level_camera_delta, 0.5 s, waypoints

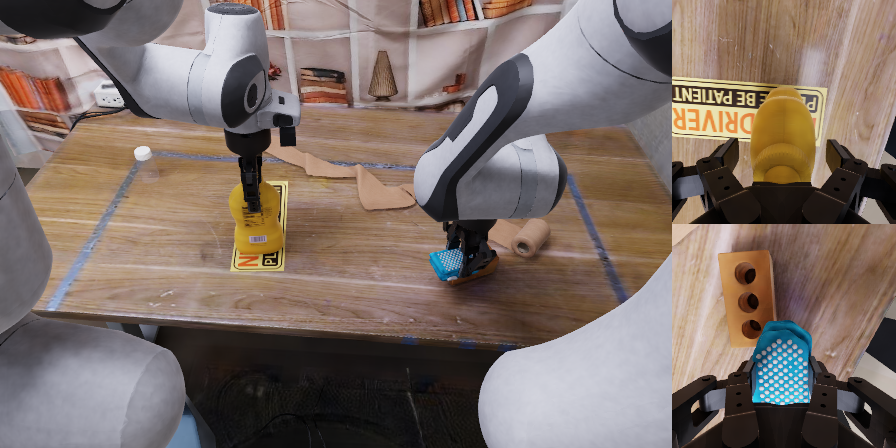R 235 642 569, -1 100 1, 30 1 -95, 41. L -132 588 676, 0 100 0, 10 0 -99, 78. Camera 731, 2 70 71, 100 -3 0

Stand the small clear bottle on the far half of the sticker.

R542523554499492499460 L466437525500500500507
